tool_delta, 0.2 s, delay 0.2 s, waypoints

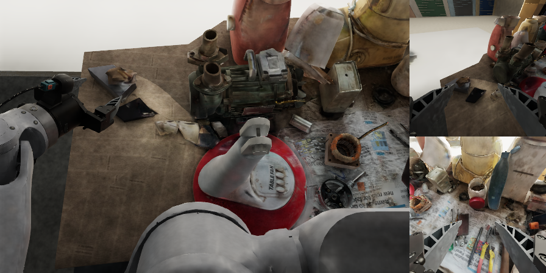R 662 638 355, -30 82 48, 85 1 52, 63. L -184 635 343, 40 56 72, 88 -3 -47, 83. Camera 838, 3 93 37, 100 -3 0

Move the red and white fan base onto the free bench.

R548407518504496492489 L516549476472507516500
